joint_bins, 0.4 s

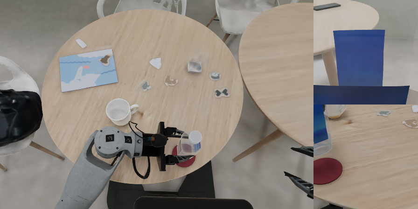R joints -154 -53 160 -113 43 5 89, 192 -343 215, 45 77 -45, 85 -52 -3, 82. L joints 106 -65 -75 -129 -6 22 -63, 236 -67 162, 6 -96 -26, -100 -6 0, 57. Camera 107 37 759, 41 2 -91, 4 -100 0

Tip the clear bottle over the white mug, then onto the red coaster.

128 128 128 128 128 128 128 255 130 127 130 130 131 124 130 52
